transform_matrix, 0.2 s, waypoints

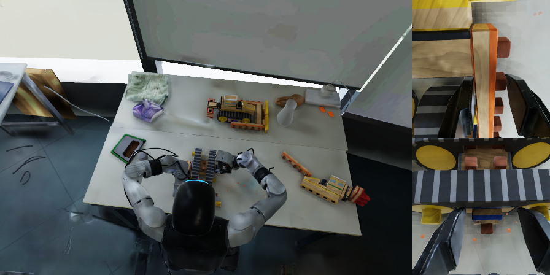R 324 -58 50, 11 72 -69, 99 -10 5, 49. L 236 83 22, -2 -1 -100, 9 100 -1, 27. Camera -153 -39 1107, 51 3 -86, 7 -100 0
right matrix: 0.032 0.993 0.113 0.324 0.690 -0.104 0.716 -0.058 0.723 0.055 -0.688 0.050; gripper: 0.049
left matrix: -0.996 0.090 -0.015 0.236 0.090 0.996 -0.012 0.083 0.014 -0.014 -1.000 0.022; gripper: 0.027

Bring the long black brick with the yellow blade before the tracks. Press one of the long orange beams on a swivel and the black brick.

right matrix: 0.053 0.993 0.103 0.320 0.699 -0.111 0.706 -0.073 0.713 0.035 -0.700 0.064; gripper: 0.050
left matrix: -0.995 0.097 -0.017 0.234 0.097 0.995 -0.018 0.082 0.015 -0.019 -1.000 0.022; gripper: 0.000
